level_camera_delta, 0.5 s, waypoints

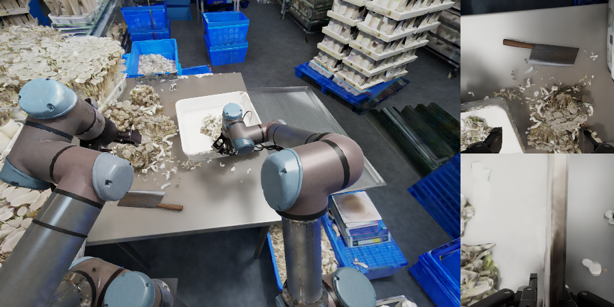R -1 838 723, -6 98 19, 25 20 -95, 15. L -331 510 468, -2 89 47, -100 -1 -2, 88. Camera 917, 1 76 65, 100 -1 0

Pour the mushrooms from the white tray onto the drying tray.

R516475523494519504485
